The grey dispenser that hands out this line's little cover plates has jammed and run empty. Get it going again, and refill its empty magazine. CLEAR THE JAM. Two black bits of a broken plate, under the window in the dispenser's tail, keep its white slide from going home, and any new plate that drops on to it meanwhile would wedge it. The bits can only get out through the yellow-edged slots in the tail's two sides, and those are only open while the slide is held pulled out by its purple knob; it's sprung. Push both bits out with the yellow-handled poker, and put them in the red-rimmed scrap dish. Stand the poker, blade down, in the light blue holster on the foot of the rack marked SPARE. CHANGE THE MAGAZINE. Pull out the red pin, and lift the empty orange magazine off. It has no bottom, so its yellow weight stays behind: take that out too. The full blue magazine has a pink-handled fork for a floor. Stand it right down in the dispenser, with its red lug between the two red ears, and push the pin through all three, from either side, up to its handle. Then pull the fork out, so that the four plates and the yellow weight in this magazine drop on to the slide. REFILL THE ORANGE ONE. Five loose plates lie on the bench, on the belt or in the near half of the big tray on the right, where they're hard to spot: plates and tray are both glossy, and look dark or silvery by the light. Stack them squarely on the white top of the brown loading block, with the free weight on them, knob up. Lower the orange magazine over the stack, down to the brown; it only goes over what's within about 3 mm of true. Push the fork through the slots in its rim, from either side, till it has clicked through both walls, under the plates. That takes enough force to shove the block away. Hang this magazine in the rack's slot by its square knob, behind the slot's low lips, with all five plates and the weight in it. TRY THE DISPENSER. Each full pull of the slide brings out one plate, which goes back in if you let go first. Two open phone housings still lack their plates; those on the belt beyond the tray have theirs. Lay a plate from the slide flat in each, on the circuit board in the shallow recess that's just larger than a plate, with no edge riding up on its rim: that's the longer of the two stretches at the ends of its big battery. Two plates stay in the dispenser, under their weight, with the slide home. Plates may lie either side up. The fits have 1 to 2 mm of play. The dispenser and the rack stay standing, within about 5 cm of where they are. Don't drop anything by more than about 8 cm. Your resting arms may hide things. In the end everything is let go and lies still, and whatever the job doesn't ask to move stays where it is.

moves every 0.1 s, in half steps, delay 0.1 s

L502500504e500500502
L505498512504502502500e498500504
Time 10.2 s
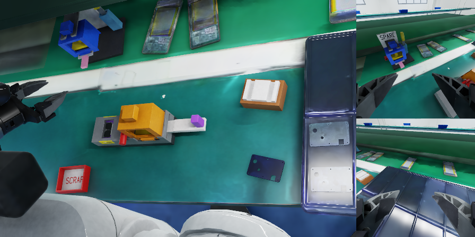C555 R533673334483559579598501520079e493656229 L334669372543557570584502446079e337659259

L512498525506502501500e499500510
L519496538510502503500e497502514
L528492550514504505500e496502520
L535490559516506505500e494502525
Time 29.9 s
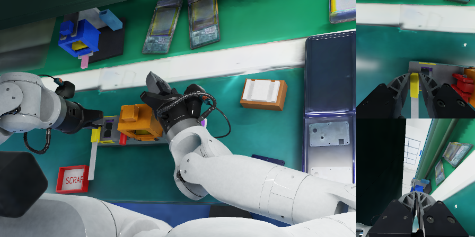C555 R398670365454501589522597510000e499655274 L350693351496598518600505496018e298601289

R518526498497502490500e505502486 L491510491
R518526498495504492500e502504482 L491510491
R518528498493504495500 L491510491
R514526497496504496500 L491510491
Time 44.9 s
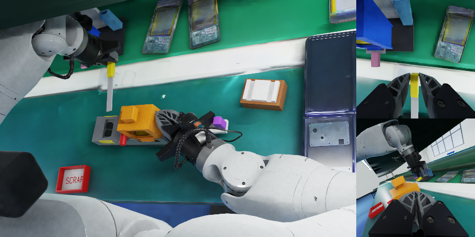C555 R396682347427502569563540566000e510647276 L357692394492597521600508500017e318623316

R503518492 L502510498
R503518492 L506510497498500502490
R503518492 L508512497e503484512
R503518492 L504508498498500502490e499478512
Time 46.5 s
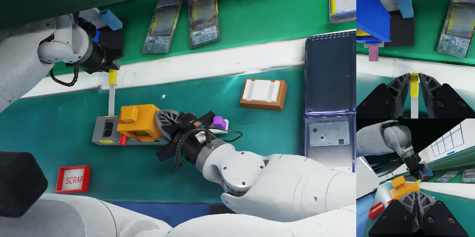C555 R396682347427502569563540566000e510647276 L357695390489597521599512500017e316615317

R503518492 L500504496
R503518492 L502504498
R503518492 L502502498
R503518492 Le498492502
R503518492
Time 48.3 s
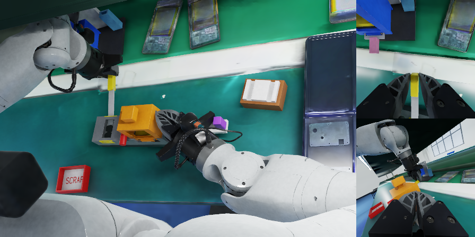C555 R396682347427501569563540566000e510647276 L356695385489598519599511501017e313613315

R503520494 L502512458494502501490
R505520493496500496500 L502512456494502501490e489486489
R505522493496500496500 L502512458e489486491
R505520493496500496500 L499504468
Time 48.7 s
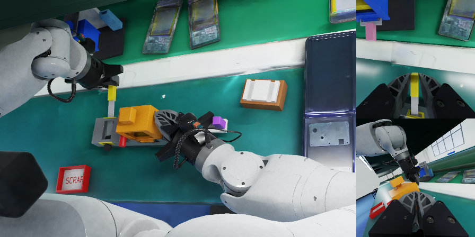C555 R396682347427501568563540566000e510647276 L356696378489598516599511500016e311612313

R505520493496500496500 L501502484
R505520493496500496500 L501504490
R505520493496502496500 L502504504
R506520495496502496500 L501504516
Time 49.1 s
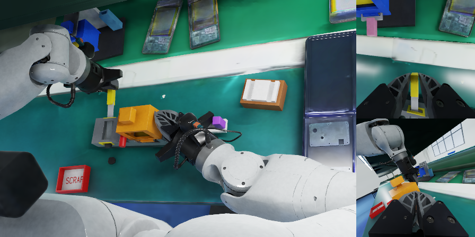C555 R396682347427501568563540567000e510647276 L356696376489598517599511500016e310611312

R505520493 L500502526
R505518493 L499498534
R505518493 L499498536
R505518492 L501498536
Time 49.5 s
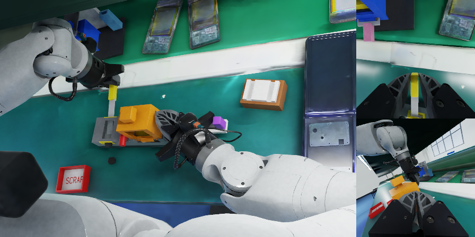C555 R396682347427502569563540566000e510647276 L357697380489598516599511499016e312612314

R505518492 L499498534
R505518493 L499498532
R505518493 L501496532e514490521
R505518492 L503494530502500500490e514488519
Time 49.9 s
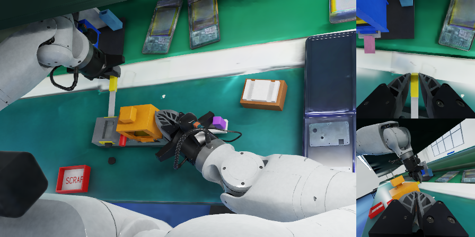C555 R396682347427502569563540566000e510647276 L357697387490598516599511499016e315612318

R505518492 L500494528504500502490
R505518493 L500496524
R505518493 L504496520502500500490
R505518492 L501496514
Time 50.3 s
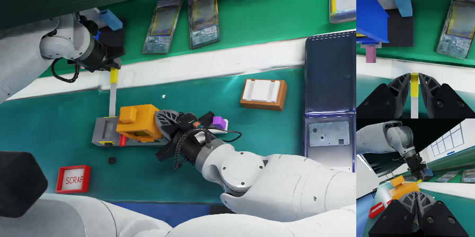C555 R396682347427502569563540566000e510647276 L357696392489598518599511500016e317611320

R505518492 L501486512506500501490
R505518493 L501476512510500501490
R505518493 L501470512512500499490
R505518492 L499474510510500499490
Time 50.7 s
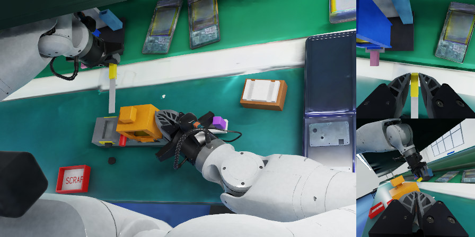C555 R396682347427502569563540566000e510647276 L358693394489597522599511501016e317610320

R505518492 L501474508510500499490
R505518493 L503474506510500501490
R505518493 L502482504506500501490
R505518492 L502492502
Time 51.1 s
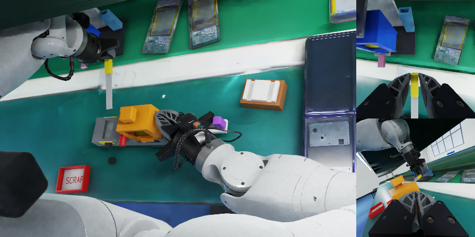C555 R396682347427502569563540566000e510647276 L358688395489595528599511502016e315609318

R505518492
R505518493
R505518493
R505518492
R505518492
R505518493
R505518493
R505518492
R505518492
R505518493
R505518493
R505518492 L500512496496500496490
R505518492 L499524494491500493490
R505518493 L497532490487502491490
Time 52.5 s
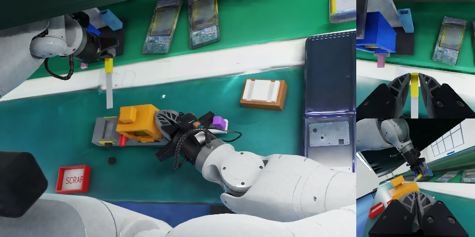C555 R396682347427502569563540566000e510647276 L358688395490596527600509501016e315609318

R505518493 L499534490485502491490
R505518492 L497530490487500493490
R505518492 L497526488492500495490
R505518493 L497518484494500499490
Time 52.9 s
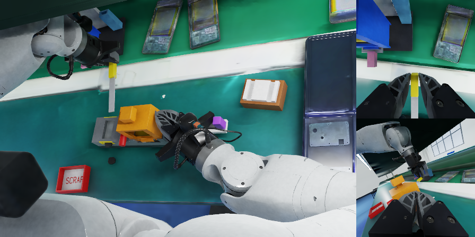C555 R396682347427502569563540566000e510647276 L358694394497598520600503500016e315610319

R505518493 L496512482
R505518492 L496508480
R505518492 L498506478
R505518493 L496506472
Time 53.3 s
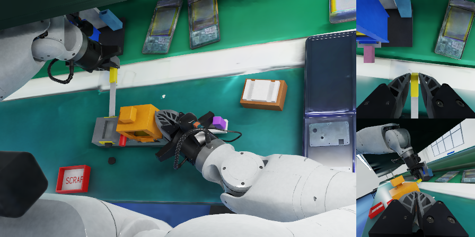C555 R396682347427502569563540566000e510647276 L357695391497598518600503500016e314610318

R505518493 L497508466496502500490
R505518492 L498508476e493488495
R505518492 L498506478e493488495
R505518493 L498504474
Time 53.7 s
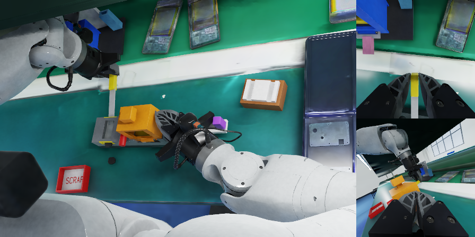C555 R396682347427502569563540566000e510647276 L357696386497598517600503500016e312609315

R505518493 L499506468
R505518492 L501506466496500500490
R505518493 L502510458494502501490
R505520493 L504512453494502499490
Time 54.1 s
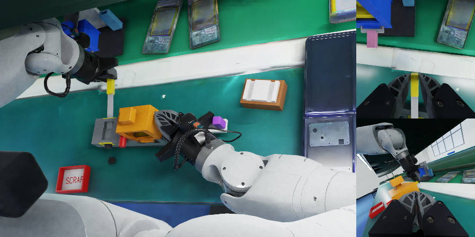C555 R396682347427501569563540566000e510647276 L356695383496598518600504501016e310607313

R505520493 L504514455494502499490
R508520495 L503512464
R508520495496500496500 L503510468
R505518493 L500504476
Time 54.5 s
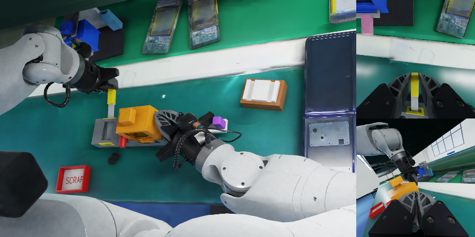C555 R396682347427501569563540566000e510647276 L357696376497599516600503500016e308607310

R505520493 L500506480
R508520495 L501508486
R508520495 L502508500
R508520495 L501506514
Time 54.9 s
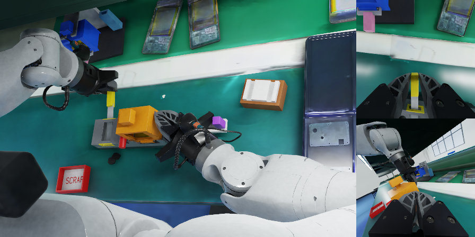C555 R396682347427502568563540566000e510647276 L357696375497599516600503500016e308607310

R506518495 L500504526
R505518493 L499500530
R505518493 L501500530
R505518493 L500500528
